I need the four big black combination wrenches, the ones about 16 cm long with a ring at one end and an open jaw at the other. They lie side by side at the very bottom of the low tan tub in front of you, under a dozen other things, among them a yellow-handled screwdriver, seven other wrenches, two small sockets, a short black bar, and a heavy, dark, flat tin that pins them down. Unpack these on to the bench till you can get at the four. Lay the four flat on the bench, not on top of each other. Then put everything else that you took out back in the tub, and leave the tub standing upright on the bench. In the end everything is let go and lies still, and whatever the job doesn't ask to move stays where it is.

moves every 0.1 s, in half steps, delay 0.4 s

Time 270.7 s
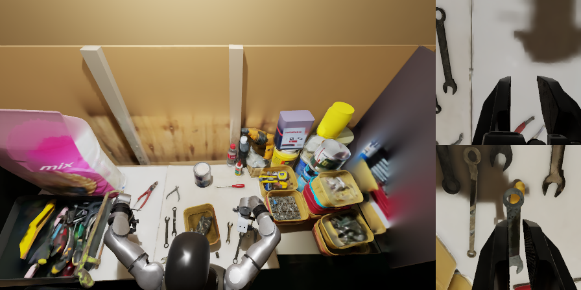C549 R534744331503600498403503523010e547677299 L401734316501598482401499487022e415671295

hold
hold
R478492498500498500490
R457482493
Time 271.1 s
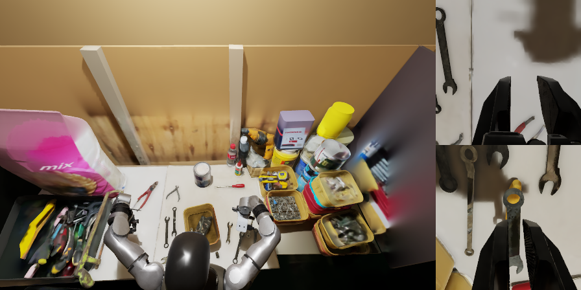C549 R534744331502600499403502522010e547677299 L401734316501598482401499487022e415671295

R433484489498496502490
R421492486
R416496485498496500490
R443496491
R443498491
R435500491500500500490
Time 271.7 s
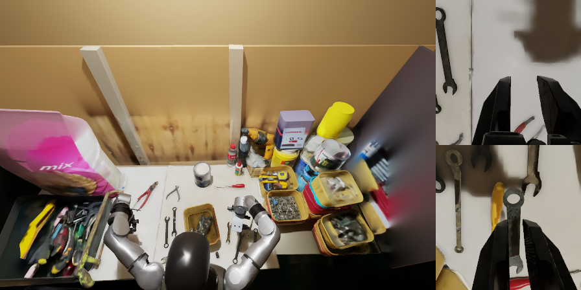C549 R526741331502600499402502520010e546675299 L401734316501598482401499487022e415671295

R417500489500498502490
R441500491
R443500495500500500490
R433502493500498500490
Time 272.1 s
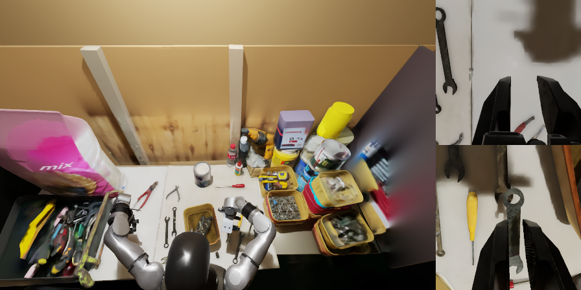C549 R515741329502600499402503519010e542674302 L401734316501598482401499487022e415671295

R417502491500496502490
R446500496
R446504496
R436510497502500500490
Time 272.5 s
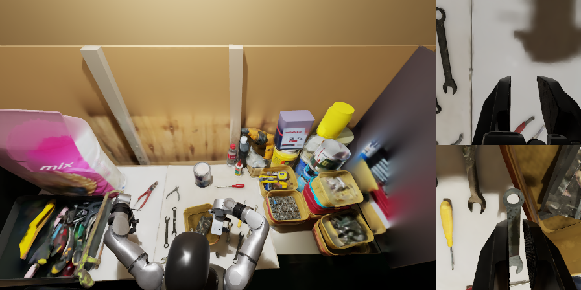C549 R501741326502600498401502515010e535675306 L401734316501598482401499487022e415671295

R442510497
R466522503
R480538506
R486552503
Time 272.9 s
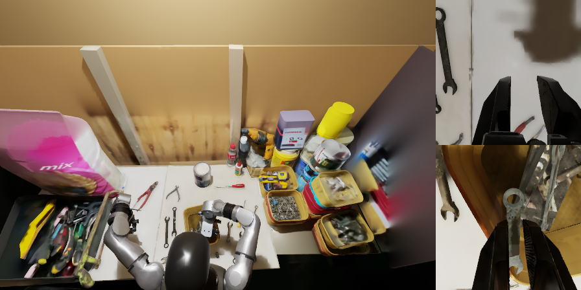C549 R491742325502600498401502514010e528676308 L401734316501598482401499487022e415671295

R498554506
R505536508
R505520508
R502510506502498500514
